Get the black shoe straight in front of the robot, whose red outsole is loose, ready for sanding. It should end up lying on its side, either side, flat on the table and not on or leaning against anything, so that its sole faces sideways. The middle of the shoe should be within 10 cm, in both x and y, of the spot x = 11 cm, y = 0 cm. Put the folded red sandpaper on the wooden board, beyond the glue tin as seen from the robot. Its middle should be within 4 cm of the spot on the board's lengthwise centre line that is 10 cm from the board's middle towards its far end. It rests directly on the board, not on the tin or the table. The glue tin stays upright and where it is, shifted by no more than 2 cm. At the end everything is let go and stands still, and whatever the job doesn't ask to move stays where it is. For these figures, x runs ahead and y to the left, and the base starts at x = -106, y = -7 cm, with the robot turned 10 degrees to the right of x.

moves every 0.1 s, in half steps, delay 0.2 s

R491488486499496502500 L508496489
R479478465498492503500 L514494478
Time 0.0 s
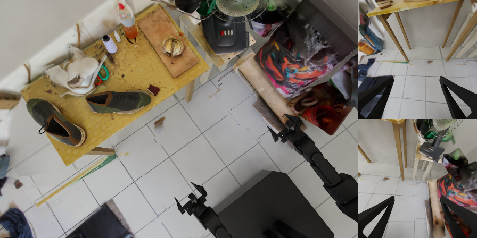C581 R622792296456554572579484559099e697767205 L507791213441554560576515563099e576767117

R463452443498486506500 L526486465
R452444420495482506500 L536484452
R439436403496478509500 L539478440
R436428401495476511500 L540470432
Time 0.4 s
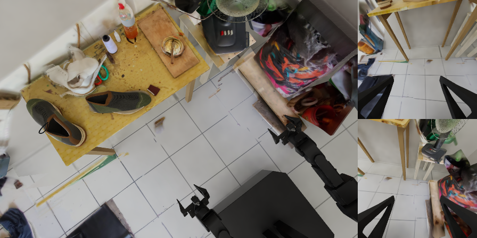C581 R619786291453555570576485563099e698767204 L511790210441555560577515562099e579767113

R439426401496476509500 L540466428
R439424403497478510500 L542464426
R439426401496478512500 L540464425
R440428399495478511500 L540464428
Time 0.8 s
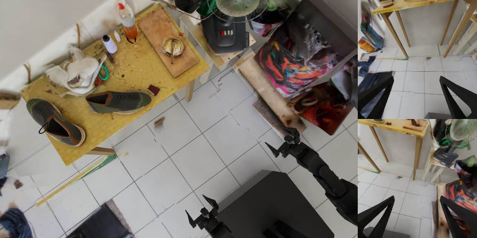C581 R609774275443555560567489573099e696768200 L521787198442555560577514562099e587766101

R442428400495478511500 L536468434
R442426400495476511500 L530470442
R448432412496478509500 L522474454
R454436427497482510500 L517478460
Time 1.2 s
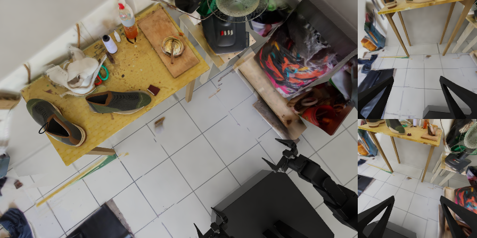C581 R599762258433555550557494582099e692769197 L530782185442555560577514562099e595763089

R464448444498486509500 L511482468
R469454455498490509500 L509486472
R476464468500492507500 L505488476
R480470473500492507500e494498518 L504490478
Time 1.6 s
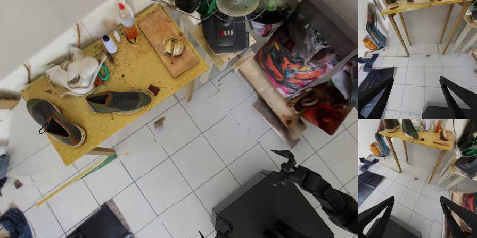C581 R593755247428555542549498587099e687770195 L534779180442555560577514562099e600760083

R487478483499494504500e499498522 L499492484
R494486488503494502500 L495494489
R499490494 L495496494
R501494496 L493496492
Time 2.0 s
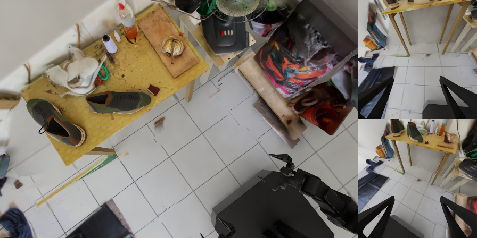C581 R589751242425553539546500589099e685770196 L536778177442555560577514562099e602759080

R502494494 L496498495
R502494494 L498500496
R499496494
R498498496
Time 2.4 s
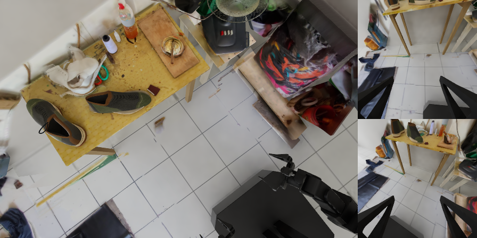C581 R589750242425553539546500589099e685770197 L535778176441554560576514563099e601759080

hold
B505501501
B510501502
B515502503
B519502503
B520503503
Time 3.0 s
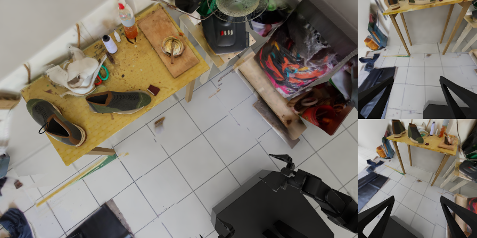C581 R589750242424553539545500589099e685770197 L535778176441554560576514563099e601759080

B521503503
B520504503
B520504503
B521504503
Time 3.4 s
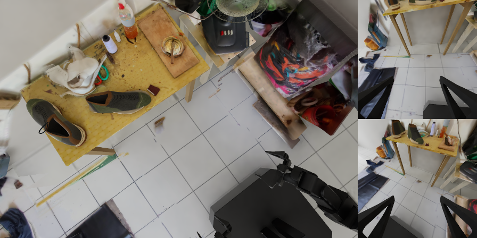C581 R585750246424553538545500589099e681770201 L531778179441554559576514563099e598759083

B521504503
B521503503
B521503503
B521503503
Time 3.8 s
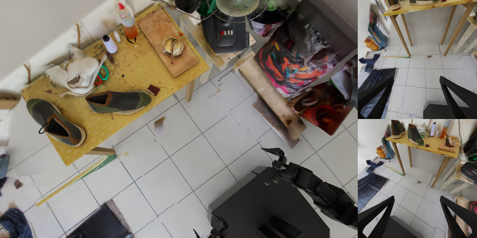C581 R581750249424553538544500590099e677770205 L528778182440554559576514564099e595759087

B521504503
B521504503
B521504503
B520504503
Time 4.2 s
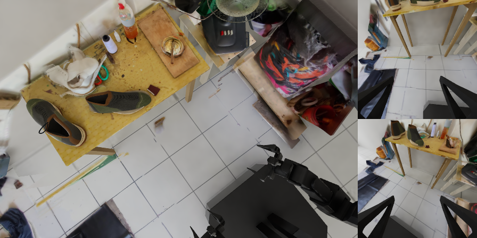C581 R577750252424553537544500590099e674770208 L524778185440554559575514564099e592759090

B520503503
B520503503
B521503503
B521503504
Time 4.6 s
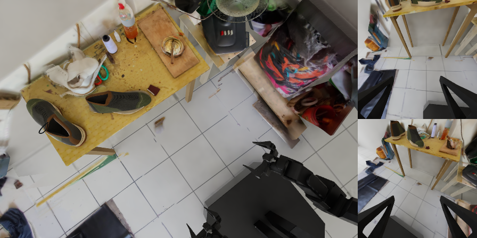C581 R573750255423553537543500590099e670770212 L520778188439554558575514565099e589759093

B521504504
B521504503
B521504503
B521504503
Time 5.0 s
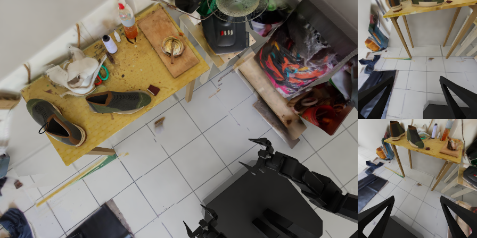C581 R569750258423553536543500590099e666770216 L517778191439554558575514565099e586759096

B521503503
B520503503
B520503503
B520504503
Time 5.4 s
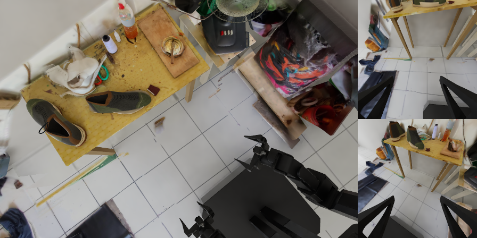C581 R564750261423553536542500591099e662770219 L513778193439554557574514566099e583759099

B521504503
B521504503
B521504503
B521503503
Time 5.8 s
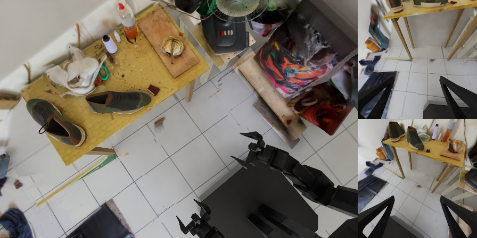C581 R560750264423553535541500591099e658770223 L509778196438554557574514566099e580759102

B521503503
B521503503
B521503503
B521504503
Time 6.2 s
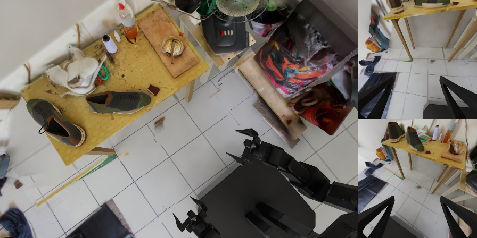C581 R556750267422553535541500591099e654770227 L505778199438554557573514566099e576759106

B520504504
B520504503
B520504503
B521503503
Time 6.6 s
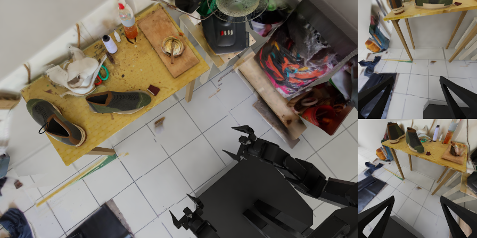C581 R552750270422553535540500591099e651770230 L502778201438554556573514567099e573759108

B521503503
B521503503
B521503503
B521504503
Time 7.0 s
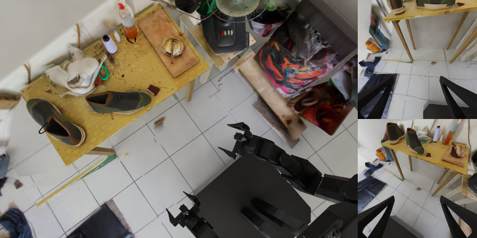C581 R548750272422553534540500592099e647770233 L498778204437554556573514567099e570759111

B521504503
B521504504
B521504504
B521503503
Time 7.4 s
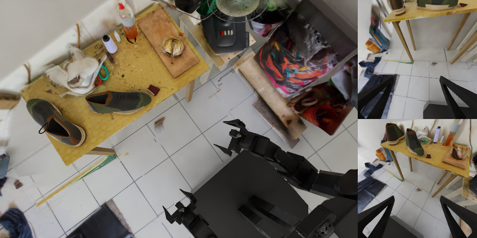C581 R543750276422553533539500592099e642770237 L494778207437554555572514568099e567759115

B520503503
B520503503
B520503503
B521504503
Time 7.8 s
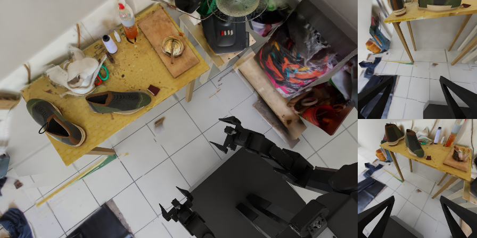C581 R539750278422553533539500592099e638770240 L490778209437554555572514568099e564759117

B521504503
B521504503
B521504503
B521503503
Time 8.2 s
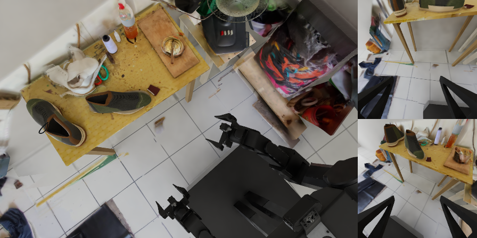C581 R535750281421553533538500592099e635770244 L487778211436554555571514569099e560759120

B521503503
B521503503
B521503503
B521504503
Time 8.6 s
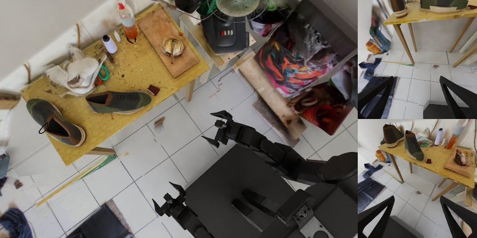C581 R530750284421553532538500593099e630770248 L482778214436554554571514569099e557759124

B521504503
B521504503
B520503504
B520503504
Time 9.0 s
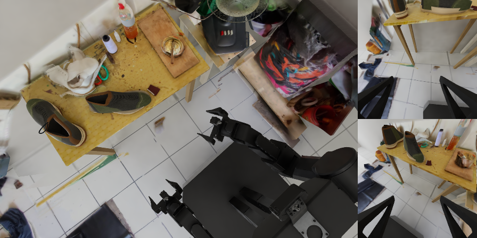C581 R527750287421553532537500593099e626770251 L479778216436554554570514570099e554759126

B520503503
B521503503
B521504503
B521504503
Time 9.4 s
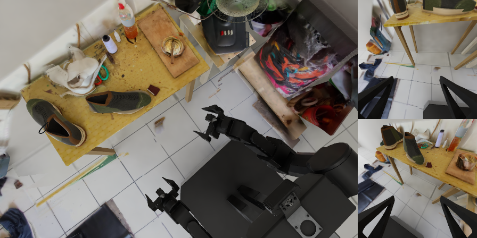C581 R522750290421553531536500593099e622770254 L475778219435554553570514570099e550759130

B521504503
B521504503
B521503503
B521503503
